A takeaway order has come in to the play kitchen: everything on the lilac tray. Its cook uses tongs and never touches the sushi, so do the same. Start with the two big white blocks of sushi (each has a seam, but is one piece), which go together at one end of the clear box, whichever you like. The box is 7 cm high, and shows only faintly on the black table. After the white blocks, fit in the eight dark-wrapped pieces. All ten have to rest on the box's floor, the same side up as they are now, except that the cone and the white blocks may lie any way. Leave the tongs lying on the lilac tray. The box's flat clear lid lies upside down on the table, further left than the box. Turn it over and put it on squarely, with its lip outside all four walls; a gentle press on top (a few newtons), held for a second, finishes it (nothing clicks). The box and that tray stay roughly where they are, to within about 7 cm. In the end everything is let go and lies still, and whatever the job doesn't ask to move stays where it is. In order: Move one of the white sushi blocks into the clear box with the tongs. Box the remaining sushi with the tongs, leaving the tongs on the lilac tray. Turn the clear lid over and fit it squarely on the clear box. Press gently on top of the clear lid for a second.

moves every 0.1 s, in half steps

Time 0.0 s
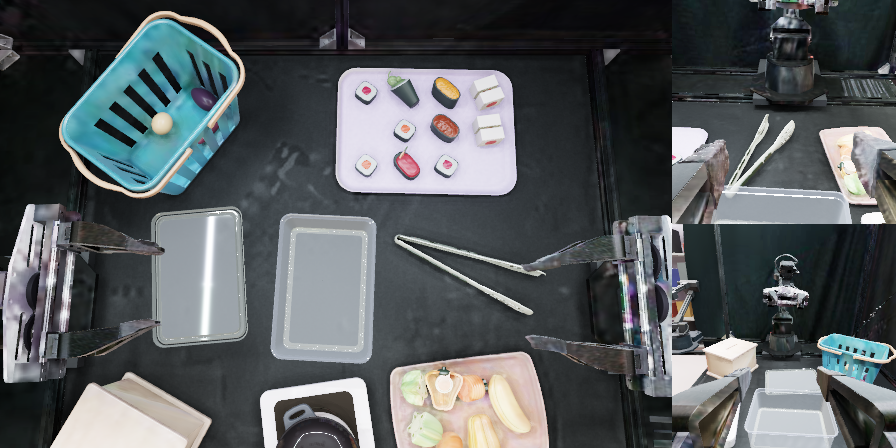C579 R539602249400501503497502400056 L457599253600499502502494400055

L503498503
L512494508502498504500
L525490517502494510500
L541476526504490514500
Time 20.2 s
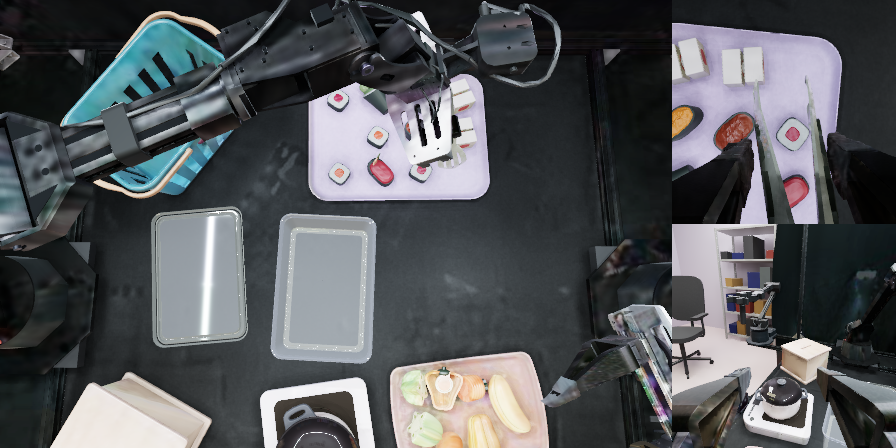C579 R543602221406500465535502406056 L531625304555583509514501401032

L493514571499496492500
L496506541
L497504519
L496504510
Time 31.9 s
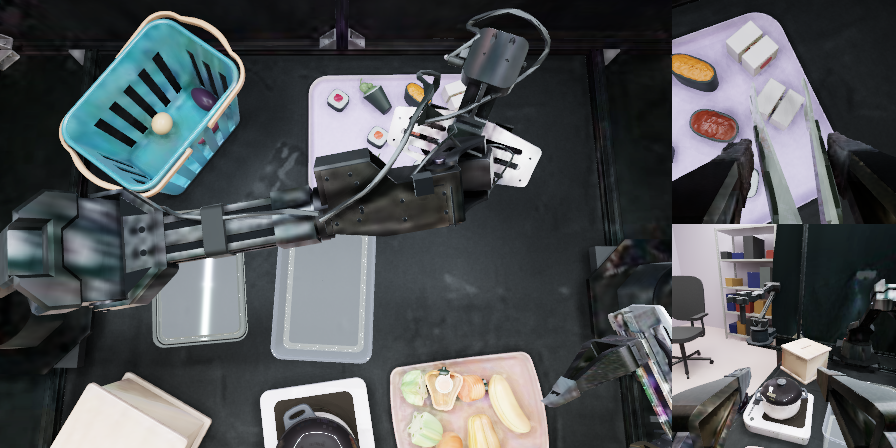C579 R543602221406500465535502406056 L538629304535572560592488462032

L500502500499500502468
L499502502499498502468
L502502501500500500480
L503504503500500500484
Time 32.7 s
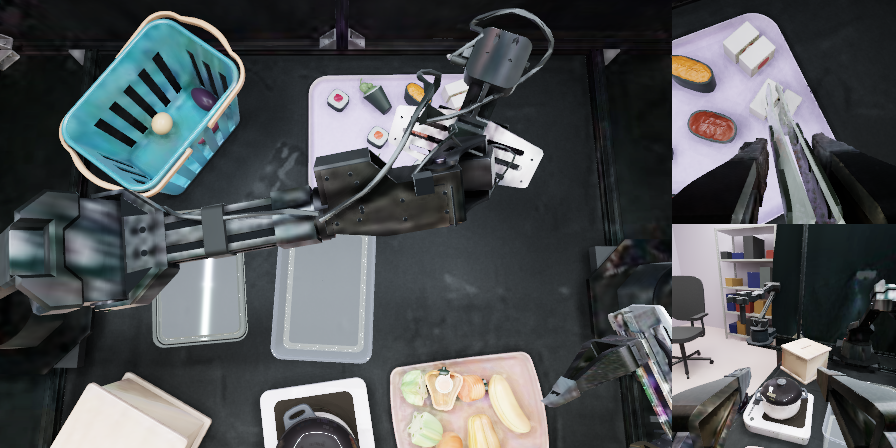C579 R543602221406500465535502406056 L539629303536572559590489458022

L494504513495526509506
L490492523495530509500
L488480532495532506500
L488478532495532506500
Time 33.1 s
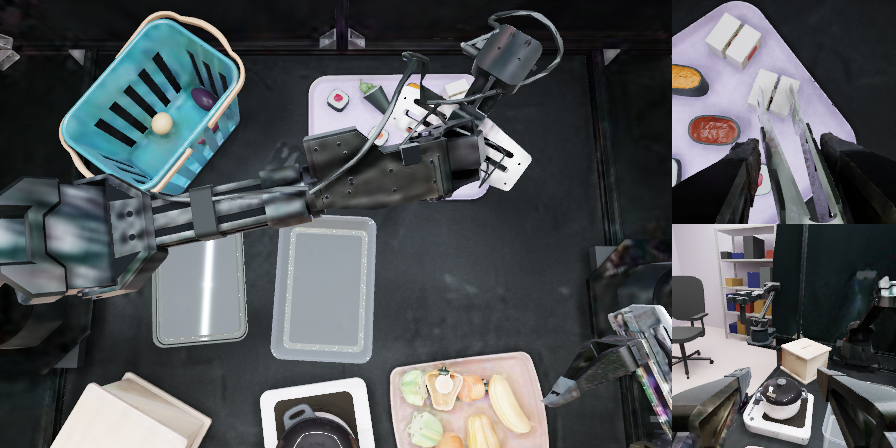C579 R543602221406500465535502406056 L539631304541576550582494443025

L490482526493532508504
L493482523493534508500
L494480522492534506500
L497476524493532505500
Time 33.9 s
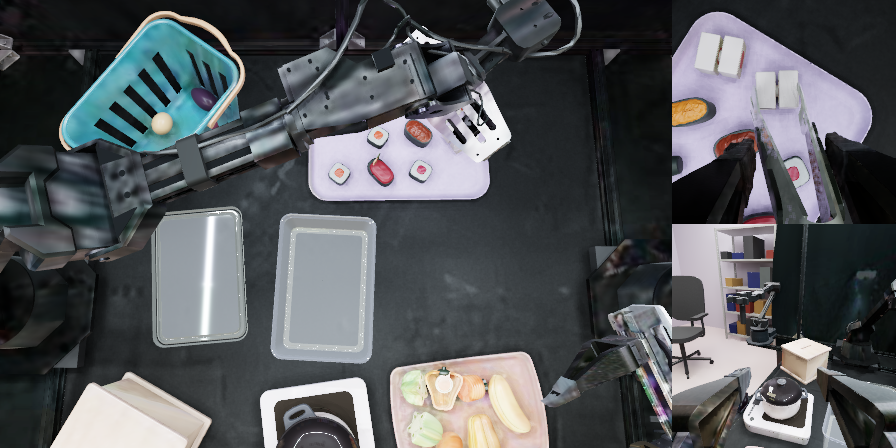C579 R543602221406500465535502406056 L539629309547583530555499416030

L498500509
L499498507
L498500509
L496500510
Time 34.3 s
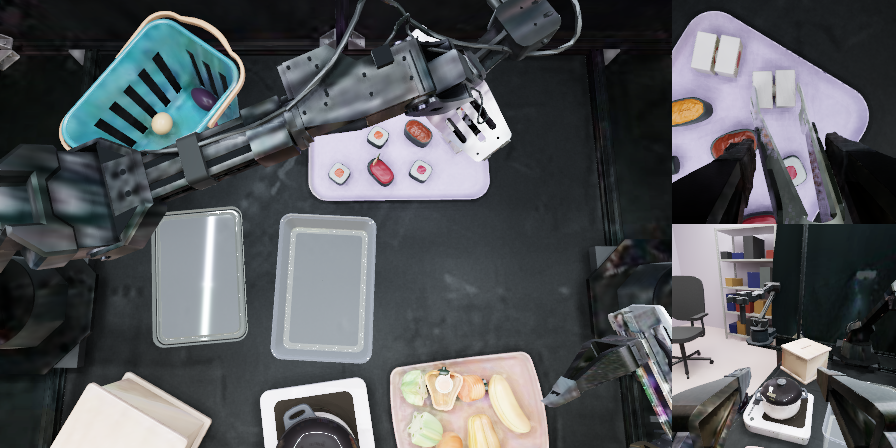C579 R543602221406500465535502406056 L539629309548583528555497416030

L498500509
L498498506
L500500503
hold
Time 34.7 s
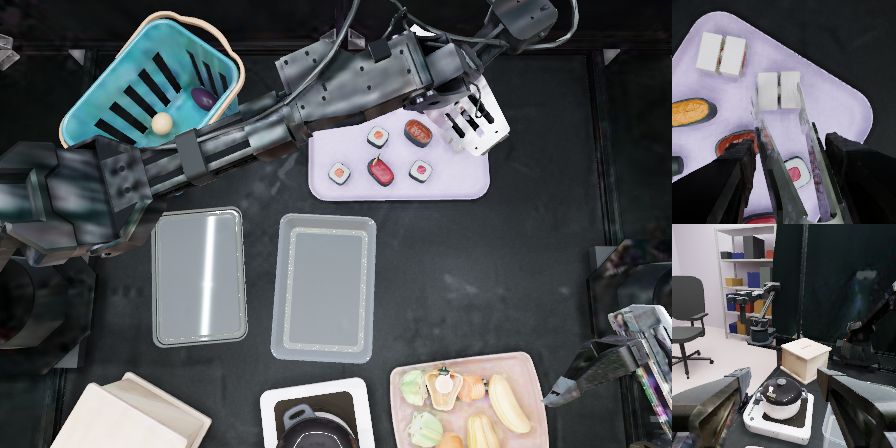C579 R543602221406500465535502406056 L539629310548583529555497417030

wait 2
L500500500502500501494
L500500500502500501494
L500502500500500500495
L500500497
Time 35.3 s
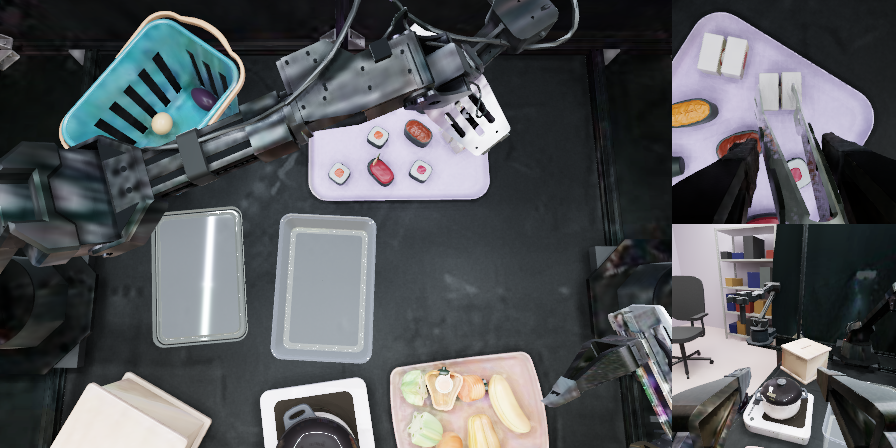C579 R543602221406500465535502406056 L539629310548583529555497417027

L500500497500500500505
L498500499500500500505
L497500497
hold
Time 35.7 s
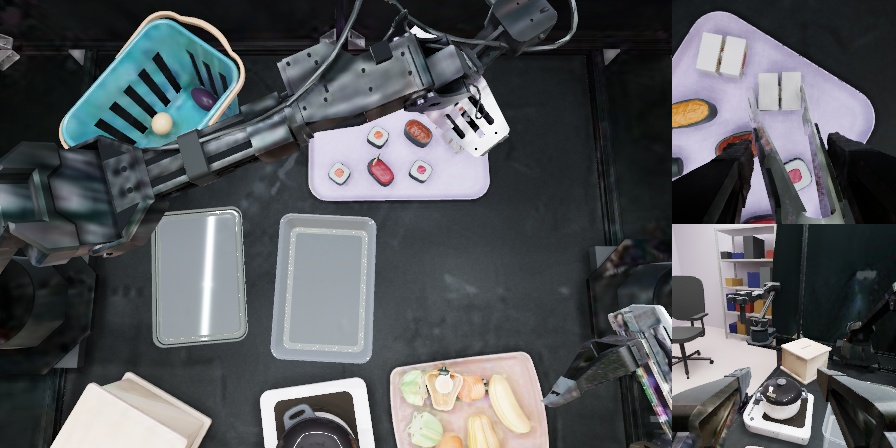C579 R543602221406500465535502406056 L539630310547583529555497417032

L500494497
L500486497
L500486497
L500488500
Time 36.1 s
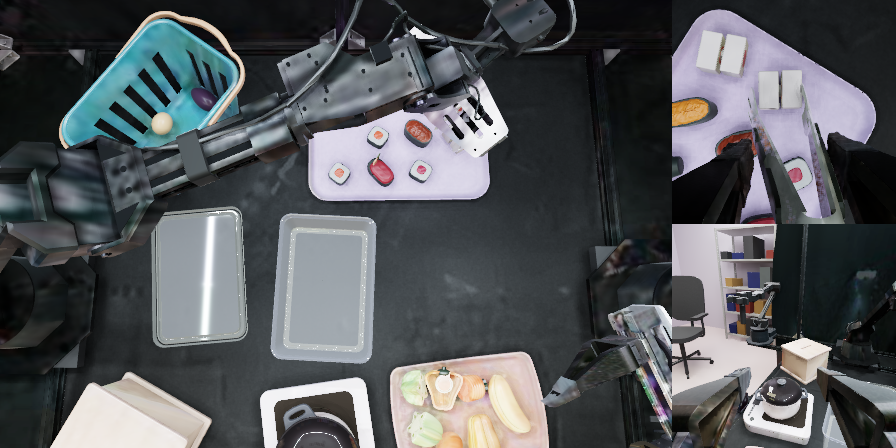C579 R543602221406500465535502406056 L539630310547583529555497417032

L500492500
L500496500
hold
hold
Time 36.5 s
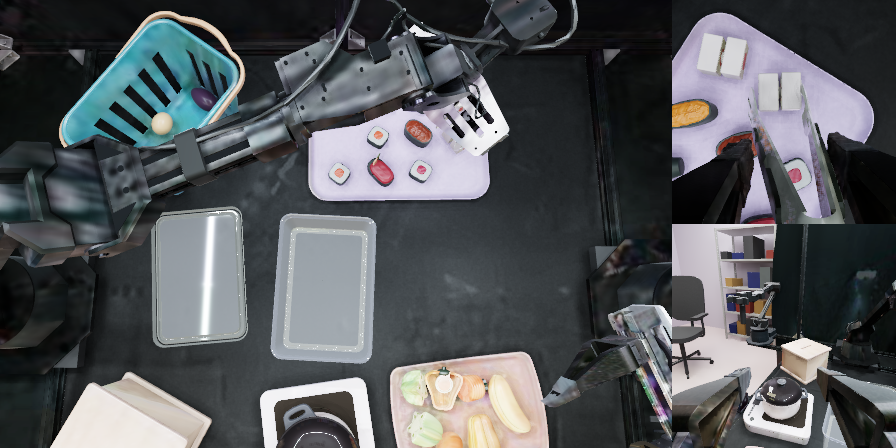C579 R543602221406500465535502406056 L539629310548583529555497417032

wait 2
L500500500500500500493
L500500500500500500493
L500500500500500500495
hold
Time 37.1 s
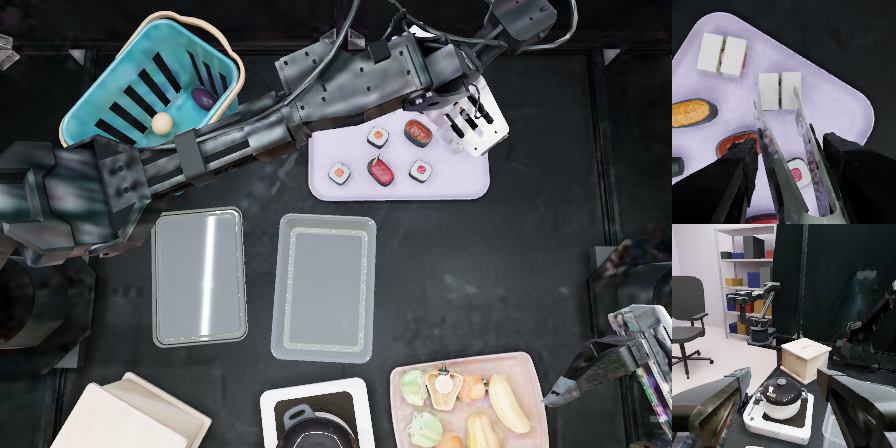C579 R543602221406500465535502406056 L538629310548583529555497417028

L500500500500500500505
L500500500500500500505
hold
hold
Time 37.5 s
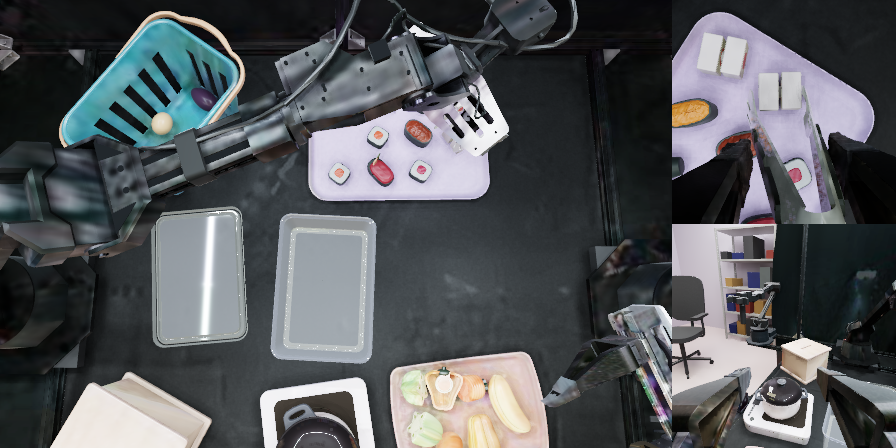C579 R543602221406500465535502406056 L538629310548583529555497417033

hold
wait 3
L507502501503500500500
L516502500507502498500
L521506500508502497500
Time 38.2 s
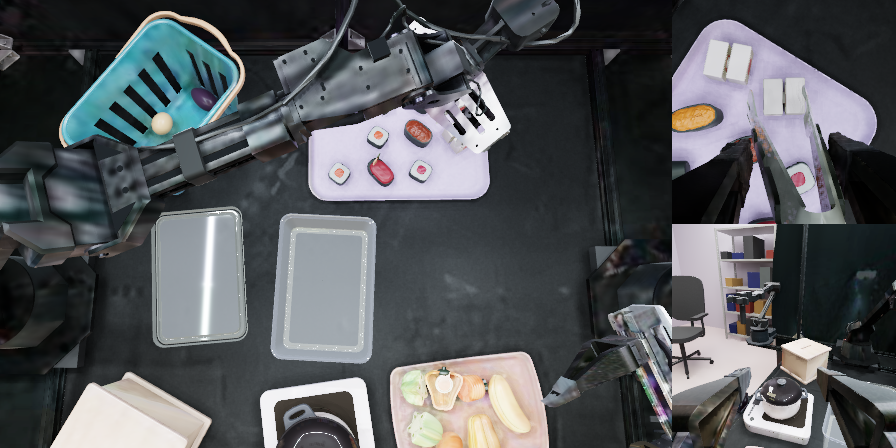C579 R543602221406500465535502406056 L539628311548582530556498417033

L525518495508504497500
L522534493
L514542493
L508550494
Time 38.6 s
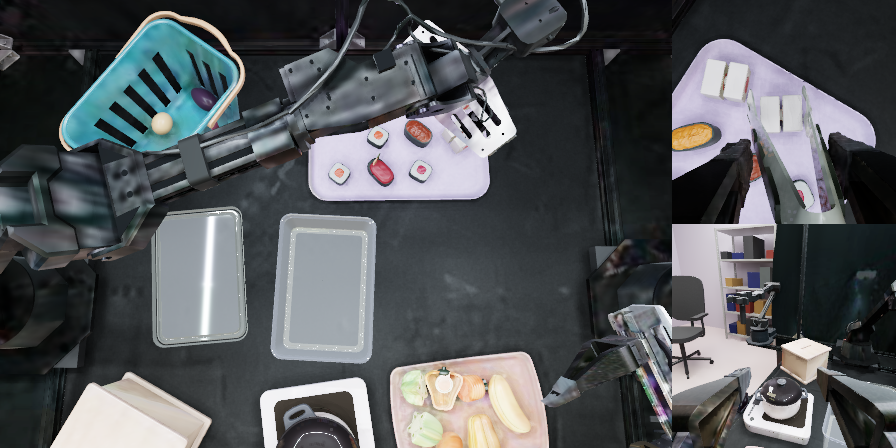C579 R543602221406500465535502406056 L541629311551579533554500416033

L505552494
L504536495
L502524494
L502518494
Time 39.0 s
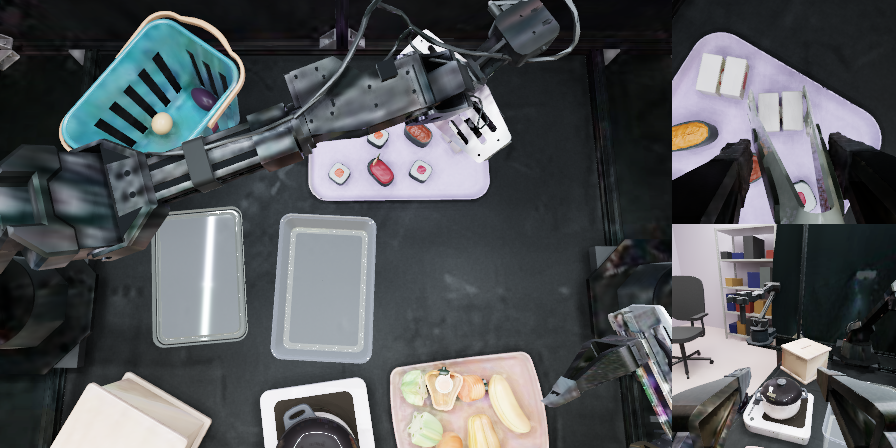C579 R543602221406500465535502406056 L542632311551580533554500416033

L502516494
L502512494
L502510494
L502512494
L503512497
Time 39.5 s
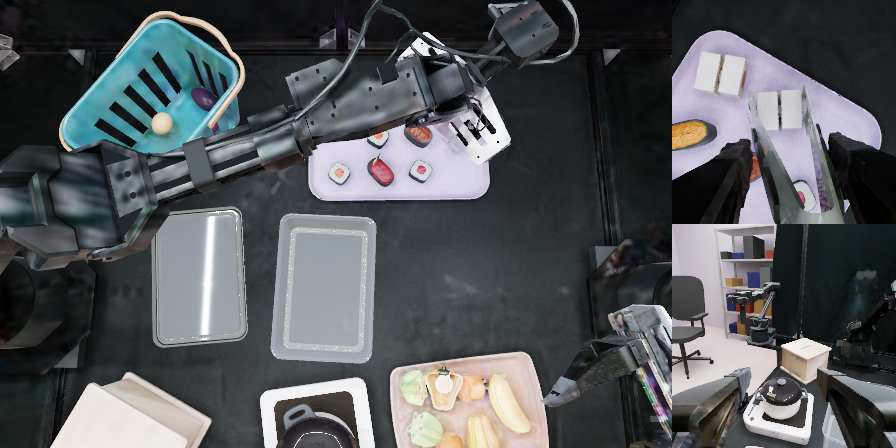C579 R543602221406500465535502406056 L542633311551580533554500416033

L503510497
L500508500
L500510500
L500508500
L500508500
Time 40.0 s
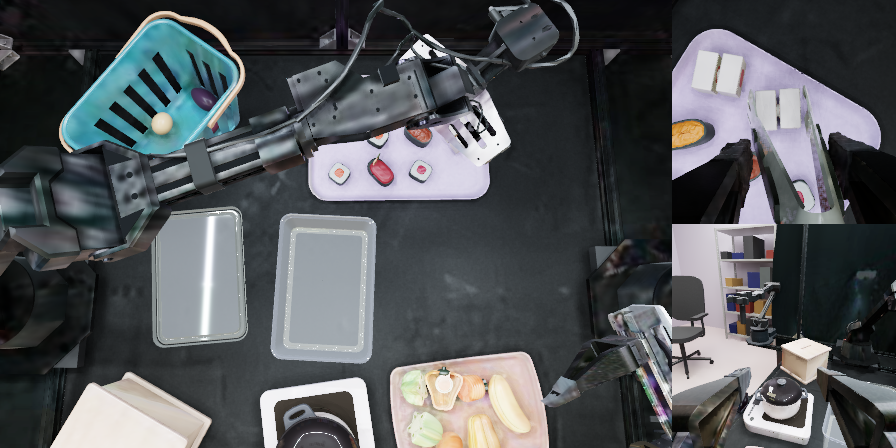C579 R543602221406500465535502406056 L542634311550580533554500416033

L500504500
hold
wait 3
L500500497500488497500
L500500494500478497500
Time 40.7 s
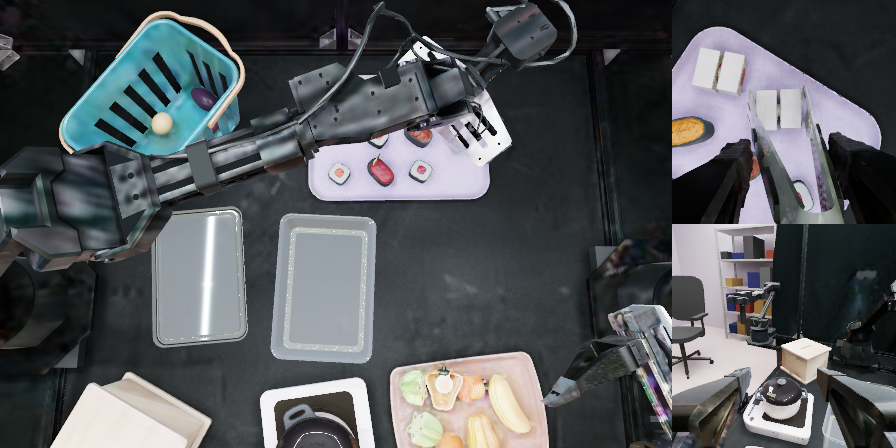C579 R543602221406500465535502406056 L542634311549580534558499419033

L499500489501468496500
L498500487501464496500
L500492484505460491500
L499492486508460491500
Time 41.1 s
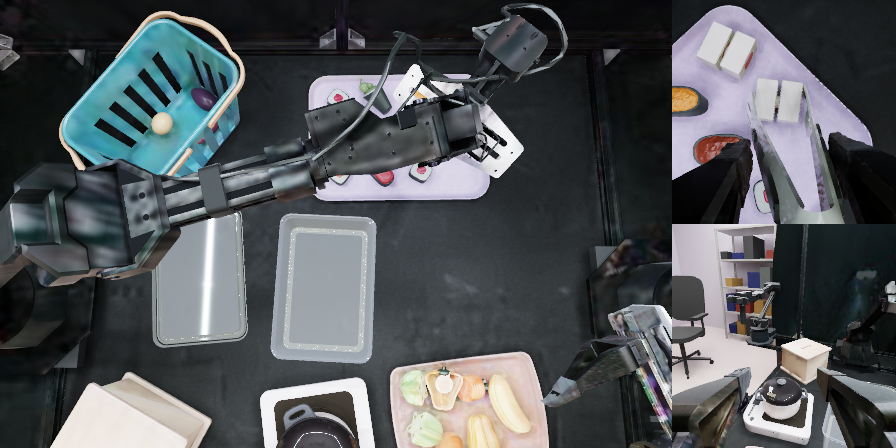C579 R543602221406500465535502406056 L541636308543579543573497432033

L497492482513460488500
L497494479516462488500
L495498475519464487500
L494504476521464489500
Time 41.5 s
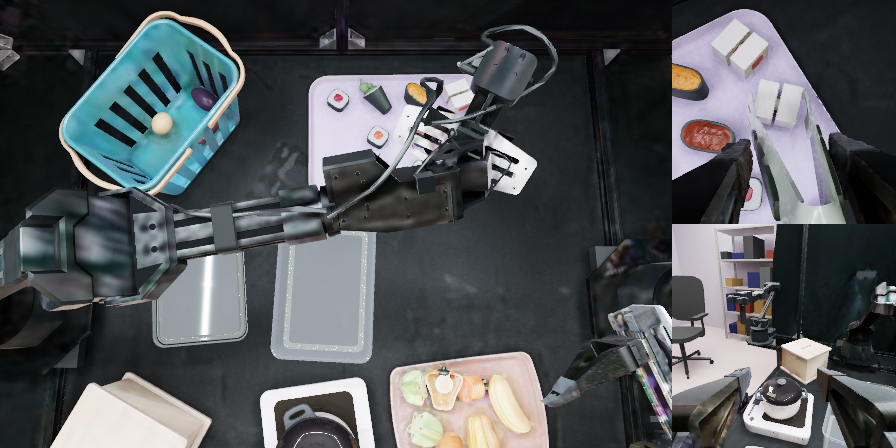C579 R543602221406500465535502406056 L541635304537572558588493452033

L496510478518466492500
L496508483517468493500
L495486493512482495500
L496464499510496495500
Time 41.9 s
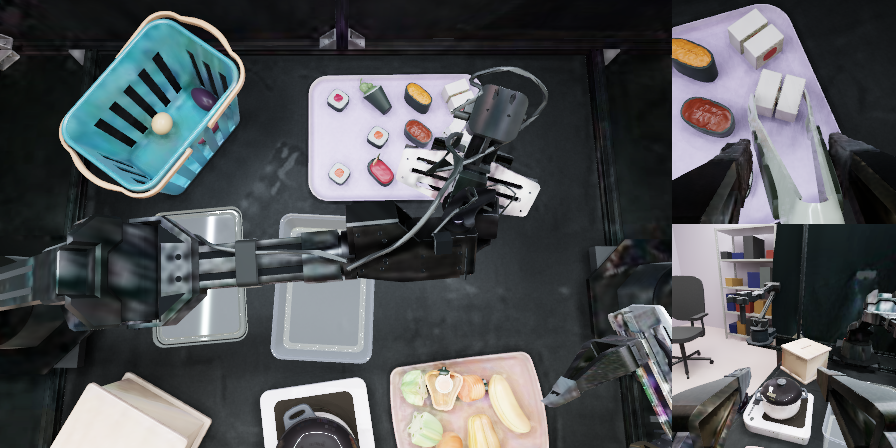C579 R543602221406500465535502406056 L541638300529565570594493467033

L493452505505504497500
L490442505503506497500
L492442506502504494500
L493454508
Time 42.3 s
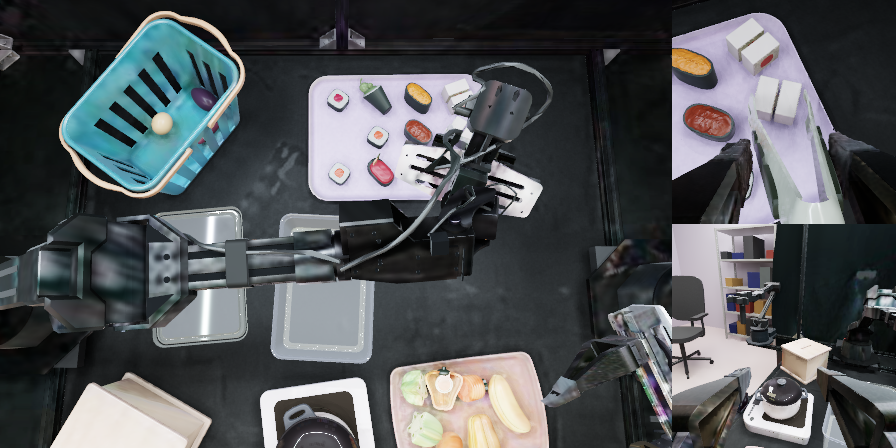C579 R543602221406500465535502406056 L540634299531565569593493465033

L495468509
L495468509
L495470509
L495470509
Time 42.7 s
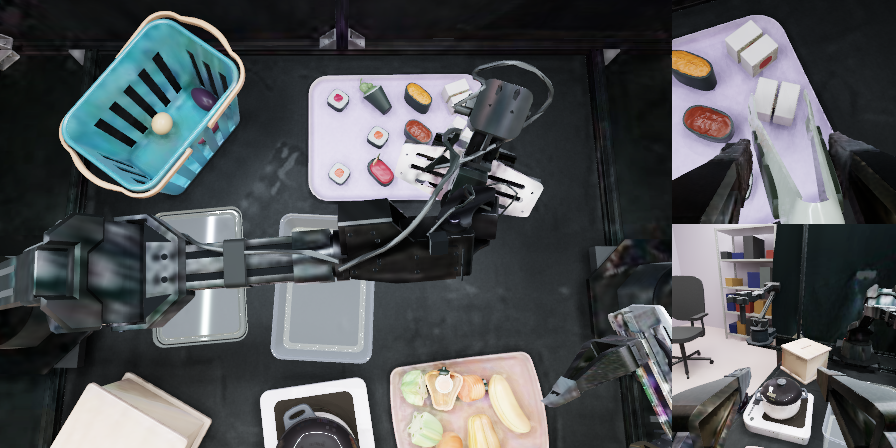C579 R543602221406500465535502406056 L540633299532564569593492465033

L495474509
L496482507
L498492506
L496498505
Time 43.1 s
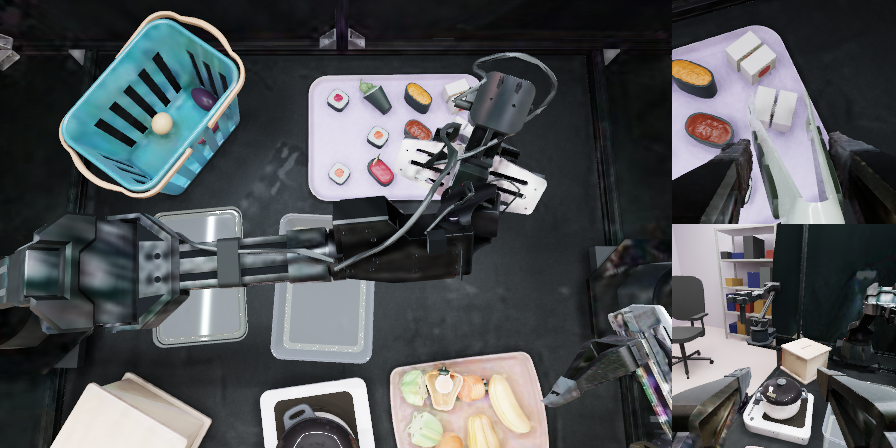C579 R543602221406500465535502406056 L540630299533564570593491464033

L498502506
L498500506
hold
hold
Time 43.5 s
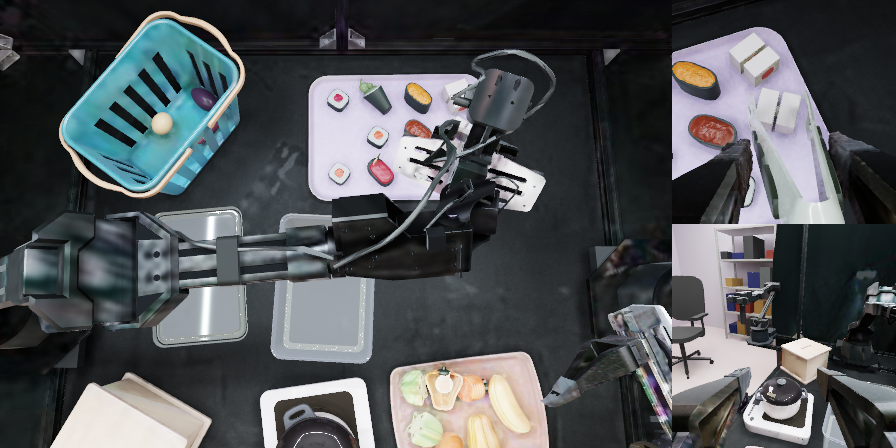C579 R543602221406500465535502406056 L540630300532564570593491465033

hold
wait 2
L499500502499510504500
L498498509498520506500
L497492519494538510500
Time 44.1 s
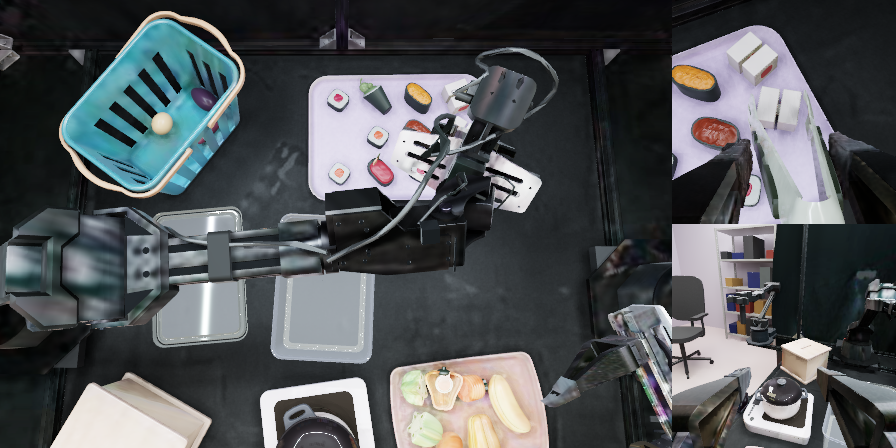C579 R543602221406500465535502406056 L539630300534564568591494460033

L495488530489550512500
L497486537487560515500
L497488540487564515500
L502490537484566515500
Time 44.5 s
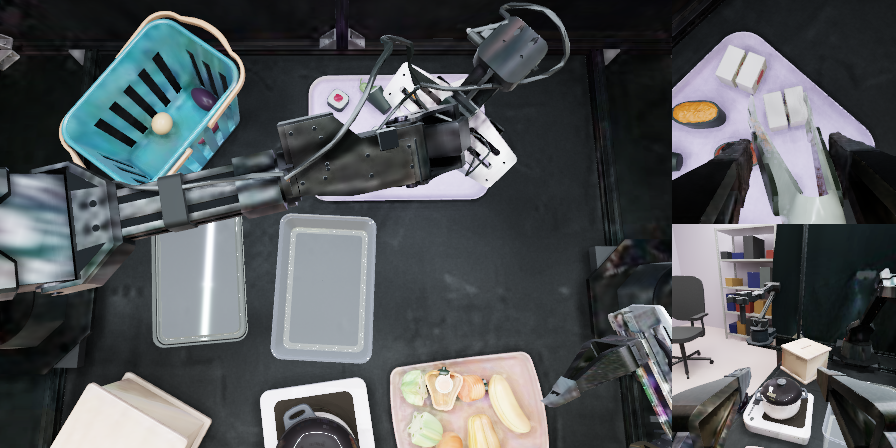C579 R543602221406500465535502406056 L538627306548572550571502429033

L508490533484566515500
L510490525488566511500
L511504518491568508500
L506518508497570503500
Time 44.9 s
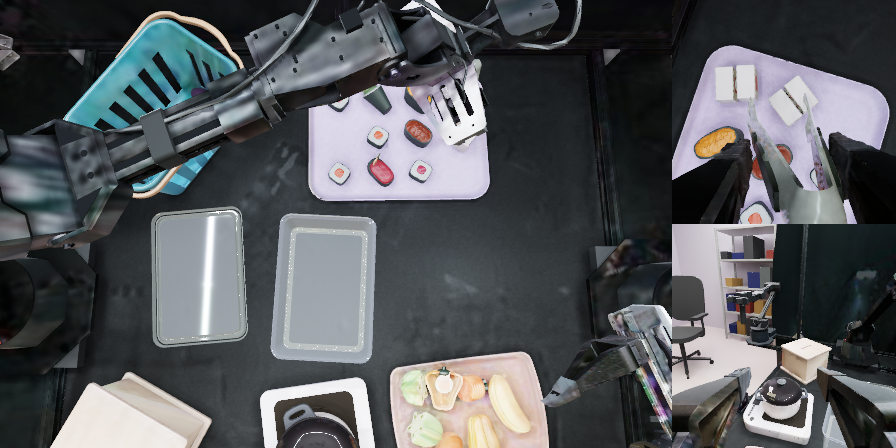C579 R543602221406500465535502406056 L537624313556580522529506404033

L500524503503570500500
L497526503505570497500
L495524503507568495500
L493522505504564495500
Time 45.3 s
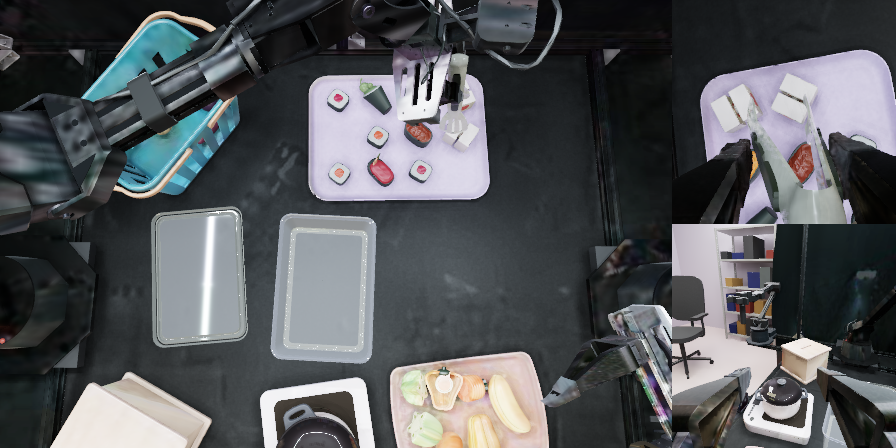C579 R543602221406500465535502406056 L535625315562579502484515402033

L495526506503558497500
L500524503500544497500
L504520501500532497500
L508516497497518497500
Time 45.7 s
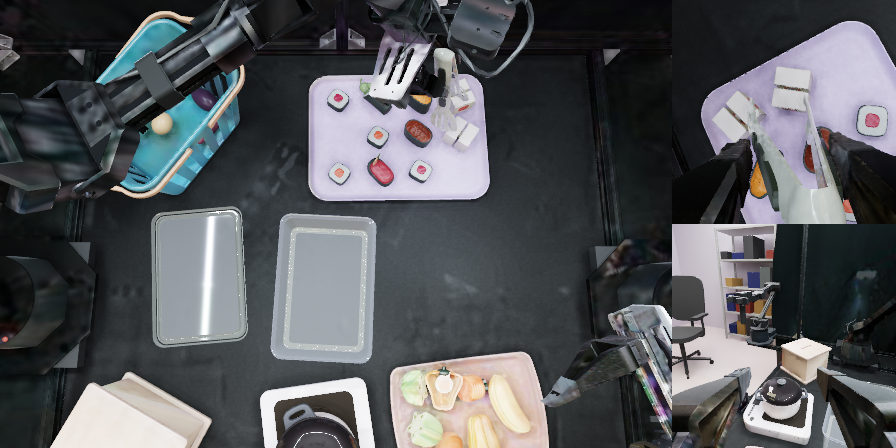C579 R543602221406500465535502406056 L533627316561579490460519411033

L511514494496508499500
L511514494493502499500
L511516494493500499500
L510518495493500499500
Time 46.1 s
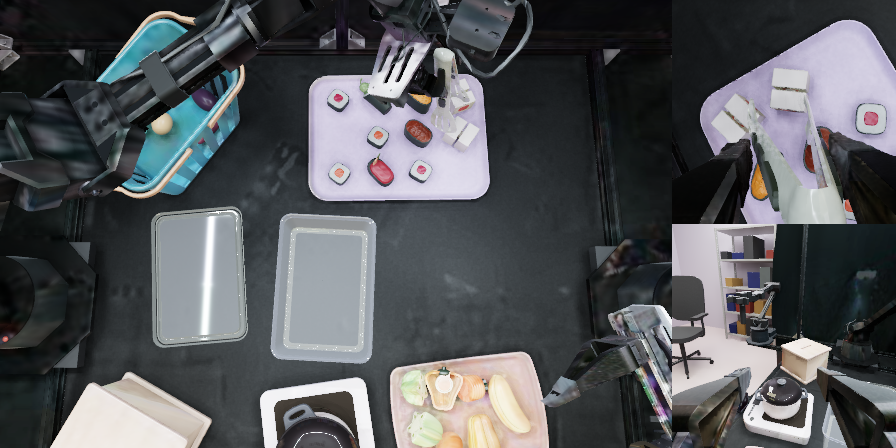C579 R543602221406500465535502406056 L533627316560579488458519411033

L510516495494500498500
L508510497
L504508498
L501508498
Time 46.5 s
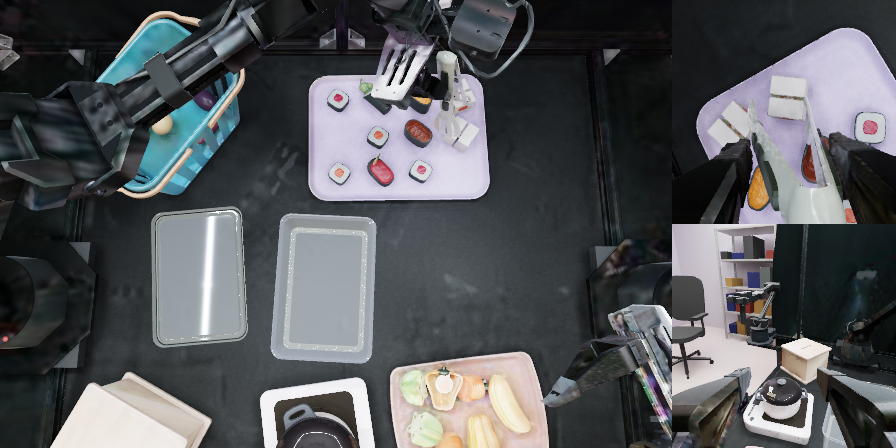C579 R543602221406500465535502406056 L534628316561578487458518411033

L501504498
L500506500
hold
hold
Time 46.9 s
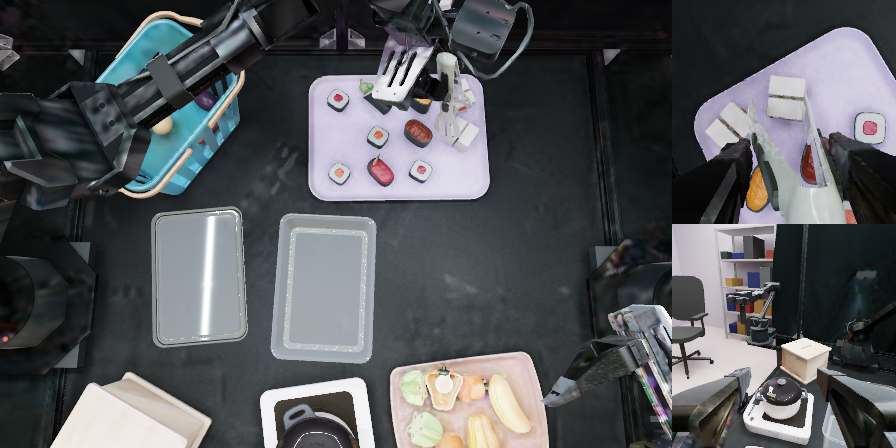C579 R543602221406500465535502406056 L534629316561578486458517411033

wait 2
L500502503491502495500
L501504508485506490500
L501510514476508482500
L500510521472508478500
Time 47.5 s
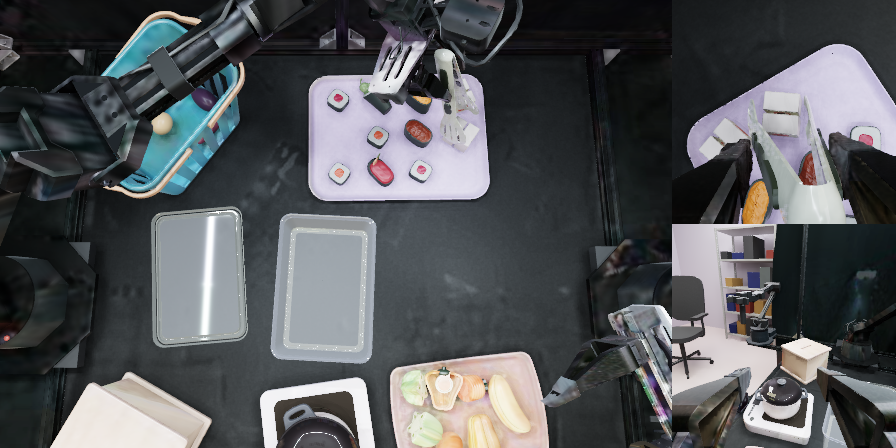C579 R543602221406500465535502406056 L535629317566571477455513411033

L501518517476504485500
L502528507484502494500
L505530497494502500500
L509532489
